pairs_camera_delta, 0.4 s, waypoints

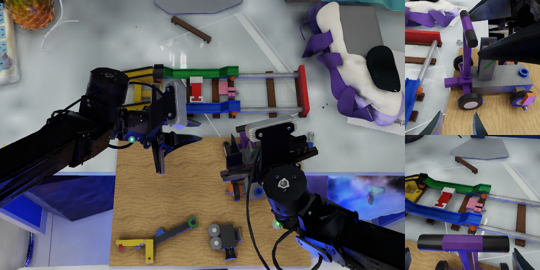R 93 -3 785, -27 -70 66, 96 -25 13, 74. L -12 -7 800, 91 8 40, 9 92 -39, 23. Camera 855, 1 -37 -93

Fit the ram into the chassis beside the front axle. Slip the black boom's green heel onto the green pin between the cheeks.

R: position x=+6 y=+7 z=-13 rotation rx=+1.0 ry=-0.1 rz=+1.1 grip=+1 | L: position x=-14 y=+47 z=+0 rotation rx=-10.4 ry=-14.0 rz=-3.2 grip=+1
